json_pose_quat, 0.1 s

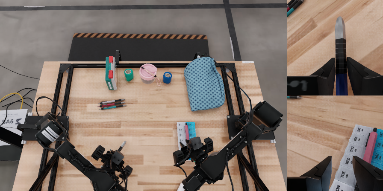R -95 -164 100, 65 37 -66, 39 -91 -13, 25. L -133 136 65, 68 -19 -71, -53 -80 -29, 13. Camera -305 5 1044, 43 1 -90, 0 -100 -1
{"right": {"position": [-0.095, -0.164, 0.100], "rotation": [0.139, -0.897, -0.158, -0.389], "gripper": 0.025}, "left": {"position": [-0.133, 0.136, 0.065], "rotation": [0.026, -0.869, 0.314, -0.381], "gripper": 0.013}}

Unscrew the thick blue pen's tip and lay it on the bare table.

{"right": {"position": [-0.095, -0.157, 0.108], "rotation": [0.178, -0.888, -0.195, -0.377], "gripper": 0.026}, "left": {"position": [-0.123, 0.131, 0.071], "rotation": [0.029, -0.828, 0.390, -0.402], "gripper": 0.000}}
